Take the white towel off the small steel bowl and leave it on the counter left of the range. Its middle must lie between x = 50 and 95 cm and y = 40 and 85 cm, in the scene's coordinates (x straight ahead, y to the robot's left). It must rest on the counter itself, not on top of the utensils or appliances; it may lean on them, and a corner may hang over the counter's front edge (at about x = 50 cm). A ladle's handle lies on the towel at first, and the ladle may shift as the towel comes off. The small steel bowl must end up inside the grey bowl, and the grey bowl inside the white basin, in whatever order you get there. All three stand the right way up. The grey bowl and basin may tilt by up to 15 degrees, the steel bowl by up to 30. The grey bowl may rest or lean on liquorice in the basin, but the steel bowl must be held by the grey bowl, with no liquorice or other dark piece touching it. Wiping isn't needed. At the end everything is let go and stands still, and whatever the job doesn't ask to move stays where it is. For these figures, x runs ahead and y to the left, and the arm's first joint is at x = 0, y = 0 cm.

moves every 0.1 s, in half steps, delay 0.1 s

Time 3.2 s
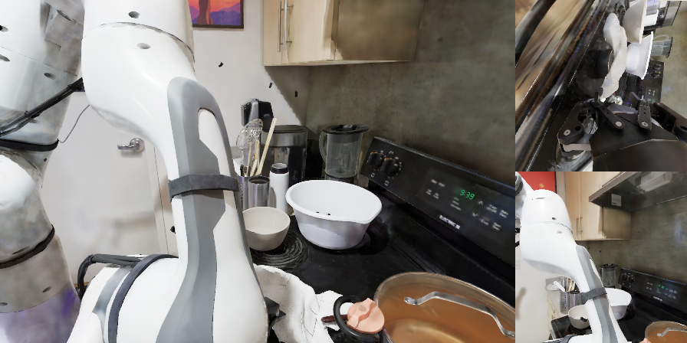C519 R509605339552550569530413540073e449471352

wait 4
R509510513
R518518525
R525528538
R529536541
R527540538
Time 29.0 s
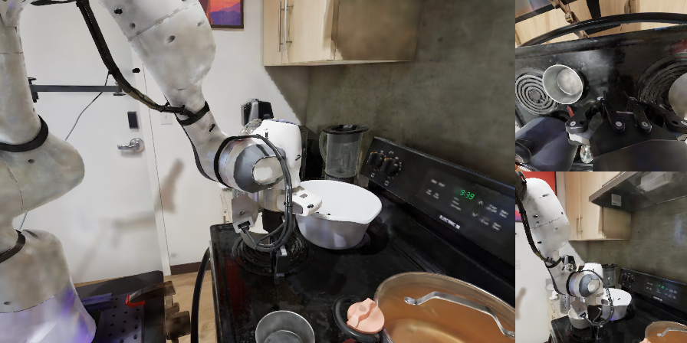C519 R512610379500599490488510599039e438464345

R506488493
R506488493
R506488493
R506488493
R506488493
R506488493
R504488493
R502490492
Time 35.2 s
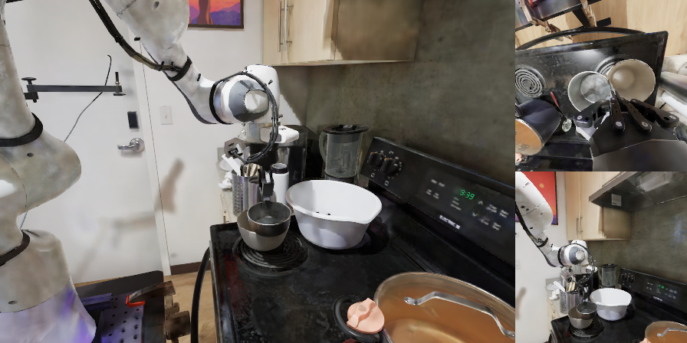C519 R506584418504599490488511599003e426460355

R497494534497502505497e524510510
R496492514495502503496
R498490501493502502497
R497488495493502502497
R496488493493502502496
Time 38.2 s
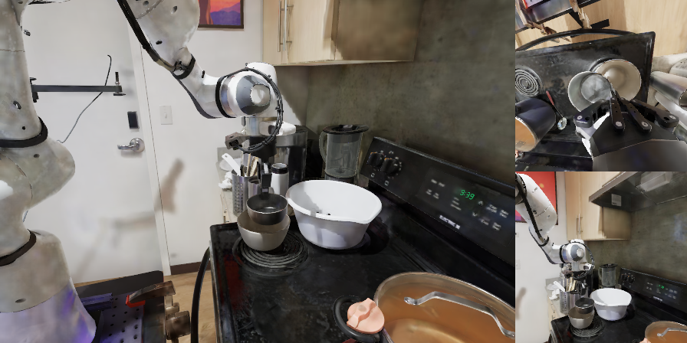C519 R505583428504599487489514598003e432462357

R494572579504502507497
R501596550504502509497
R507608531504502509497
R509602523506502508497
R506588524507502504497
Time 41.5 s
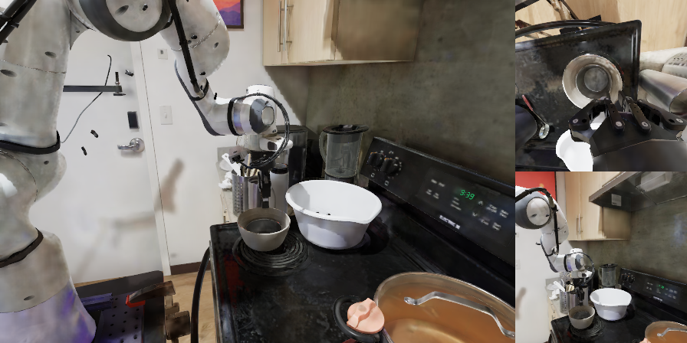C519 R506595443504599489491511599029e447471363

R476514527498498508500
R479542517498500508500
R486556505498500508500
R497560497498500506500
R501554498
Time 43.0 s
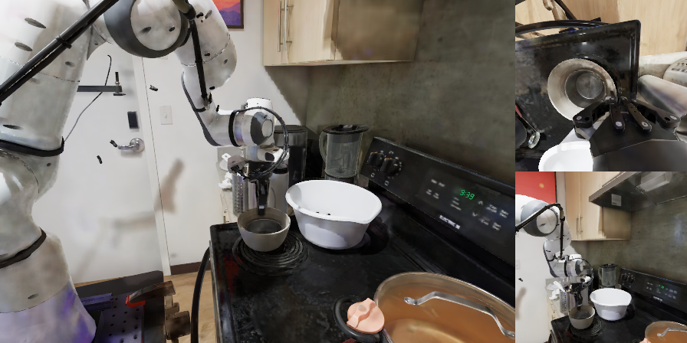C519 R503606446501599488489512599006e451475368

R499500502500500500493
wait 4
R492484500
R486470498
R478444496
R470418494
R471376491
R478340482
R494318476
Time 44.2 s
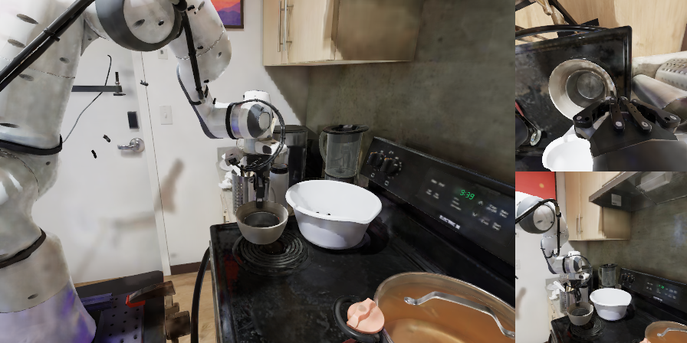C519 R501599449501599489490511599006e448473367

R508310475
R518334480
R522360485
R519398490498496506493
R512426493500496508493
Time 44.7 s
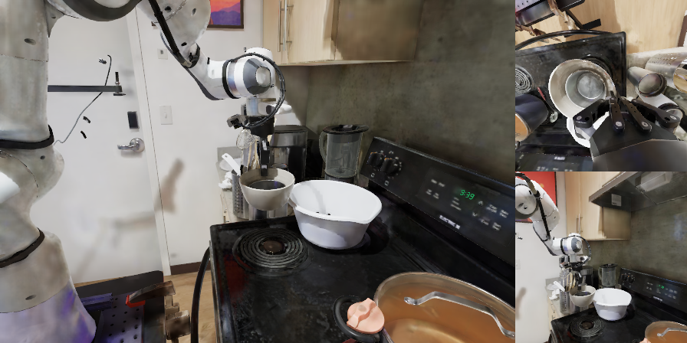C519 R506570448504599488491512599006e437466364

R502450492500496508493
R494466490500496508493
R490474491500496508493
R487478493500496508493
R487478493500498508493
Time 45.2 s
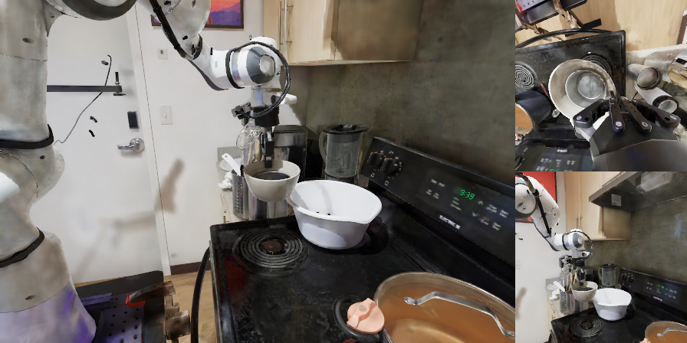C519 R508567448504599488491512599006e437466363

R487478493500498506493
R487478493500498506493
R487478493500498506493
R487478493500498506493
R487478493500498506493
R489478493498496506493
R494482492
R496486493
R497492495
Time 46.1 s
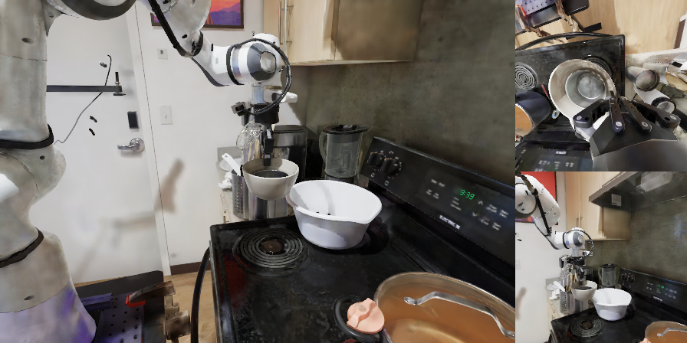C519 R507565448501599488489512599006e437465363

R497494495
R497494495
R497494495
R497494495
R497494495
R499494496
R499496496
hold
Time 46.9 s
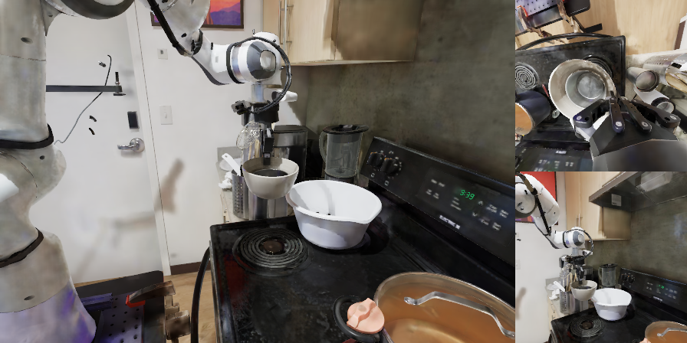C519 R507564448501599488489512599006e437465363

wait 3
R516502500
R535502501
R580502504
R621504511
R661516517
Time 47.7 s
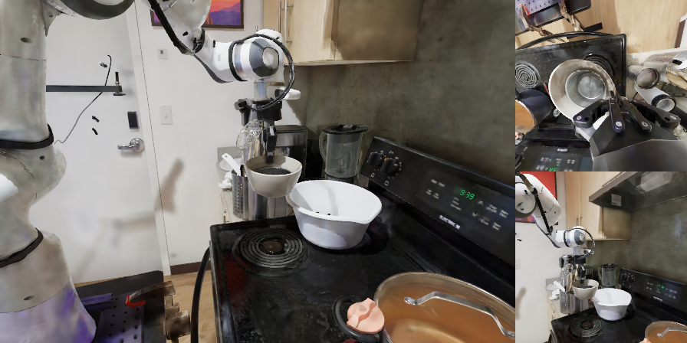C519 R511562447501599488489512599006e439467363

R682532523
R674560529
R659580533
R634602533
R618614533
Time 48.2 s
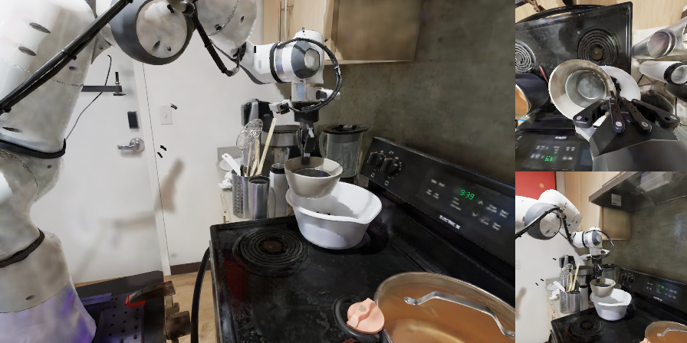C519 R538565446501599490489510599006e455479367

R592620528
R572620525e548600560
R553618520495500497493e534582552
R543614519495500495493
R529600522498500493493
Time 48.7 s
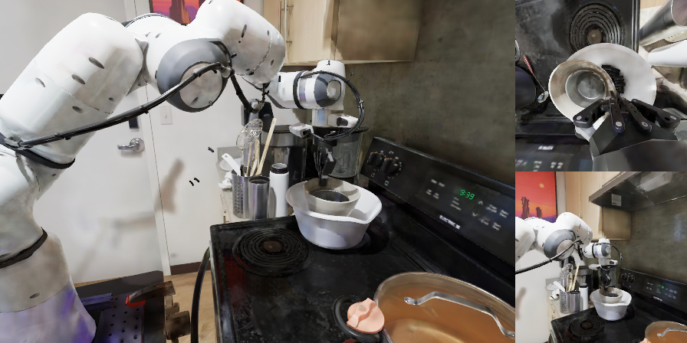C519 R551583448498599489489511599006e466494373

R524590521498498493493
R520580518498498493493
R517574513496498493493
R518572511496498493493
R516570508496498493493
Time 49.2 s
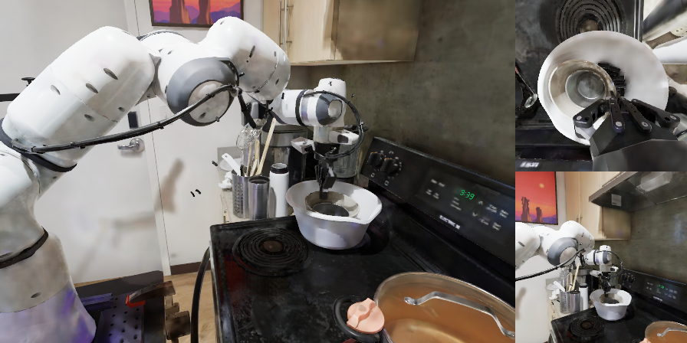C519 R552594450498600490489509599006e469500375

R517560506494498492515
R515550504494498492515
R515540504494498492515
R511540505494500492506
R507544504493498494500
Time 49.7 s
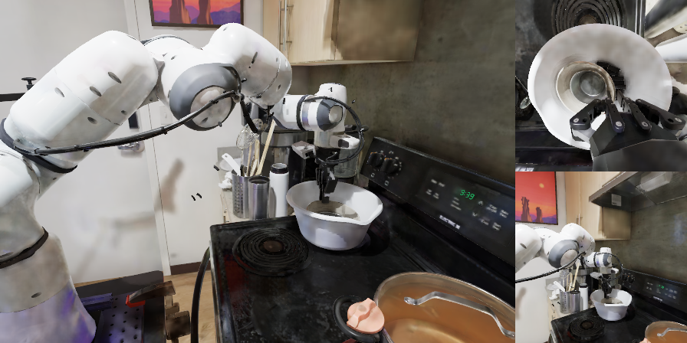C519 R553596450498600491489509599021e469501376

R505546503493498494500
R505546503493498494500
R505546503493498494500
R505546503493498494500
R503548503493498494500
R502544507495500495500
R502520509
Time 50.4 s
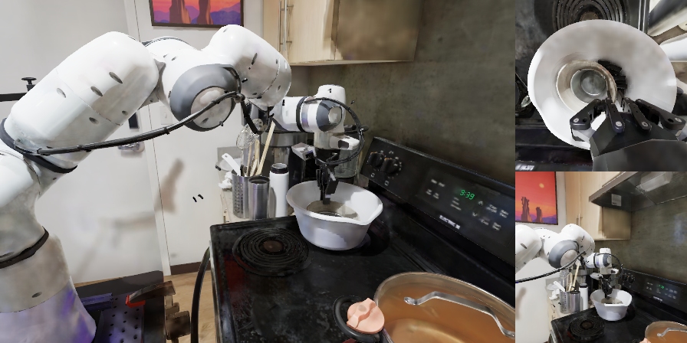C519 R554598450500599489488511599021e469502376

R505494505
R506460502
R501436498
R486412482
R471396468
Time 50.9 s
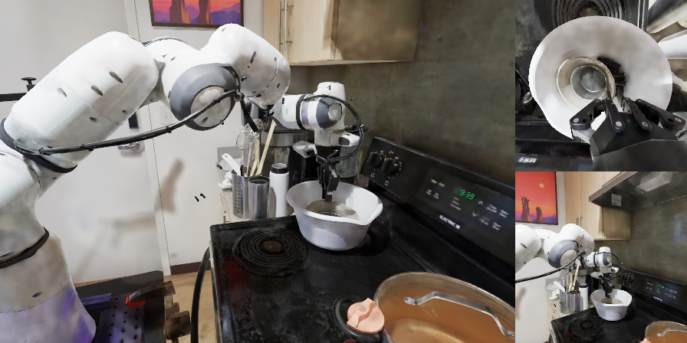C519 R556594450503599489489511599021e468500377

R444384454499502504522
R416378441498500506522
R388394438498500508520e414368441
R369412441498500508510e401370443
R369438447496500507500
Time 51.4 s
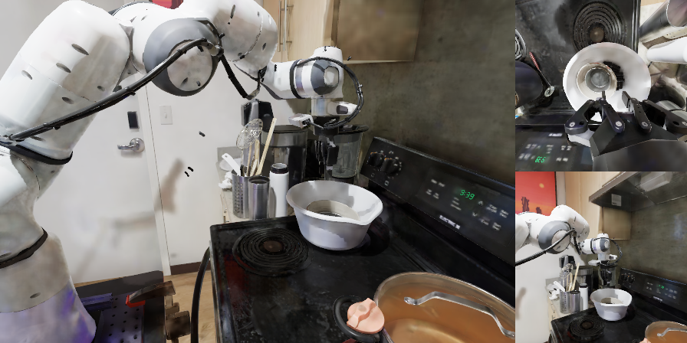C519 R548569445503599490490510599044e460485371

R378458452495500505500
R401478458
R422490465
R445502473
R463510482
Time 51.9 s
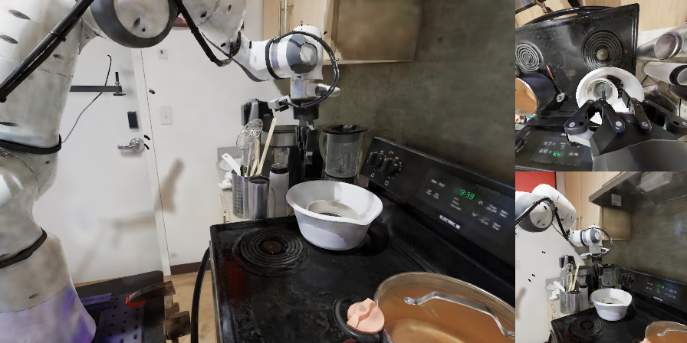C519 R534560441503599487488514598044e449473366

R474514489
R479516494
R482514499506502502500
R482514499506502502500
R482512499506502502500
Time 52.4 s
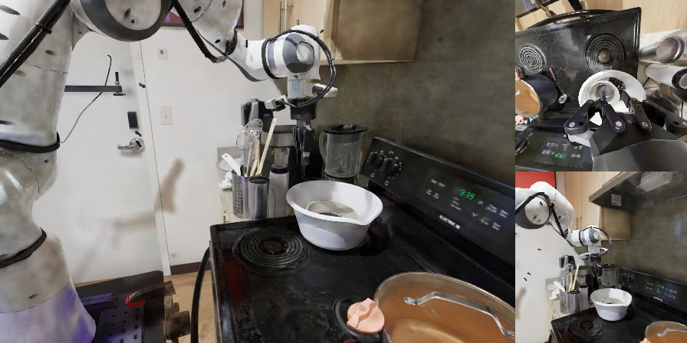C519 R533561439502599486488514598044e447472365

R482510499
R482510499
R483510502
R483510502
R483510502
R483510502
R483510502
R486508498
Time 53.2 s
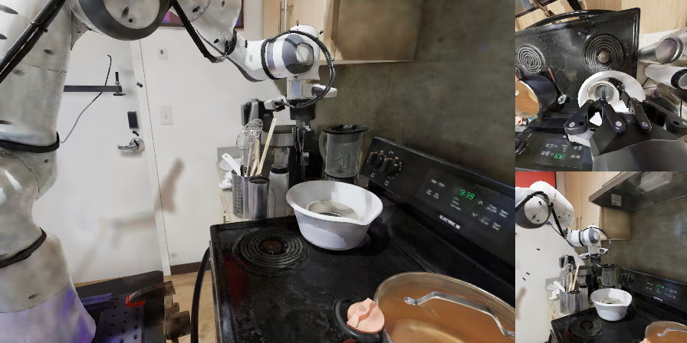C519 R532561439502599487488513598044e446471365

R488506497
R495502497
hold
hold
hold
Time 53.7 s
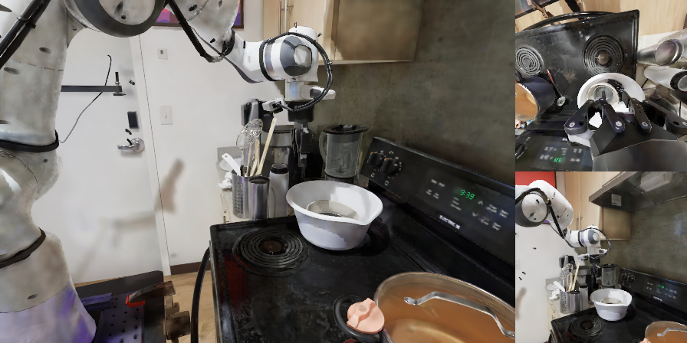C519 R531562439502599488489512599044e446471364

hold
hold
hold
hold
hold
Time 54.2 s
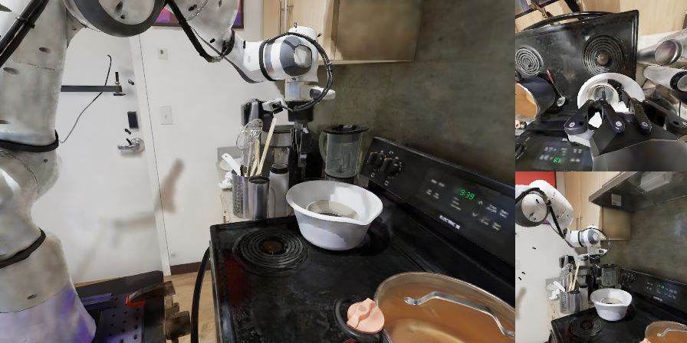C519 R531562439501599488489512599044e446470364

hold
hold
hold
hold
hold
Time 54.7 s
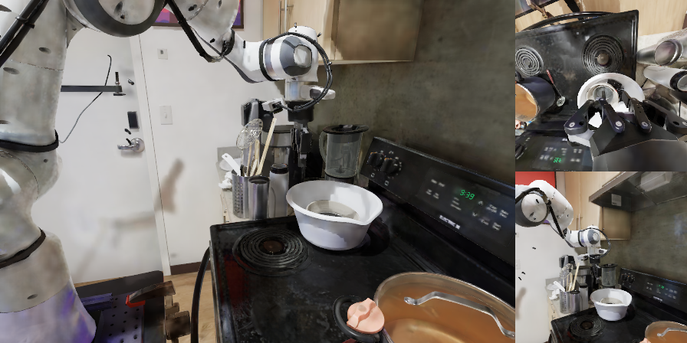C519 R531562439501599488489512599044e445470364

done
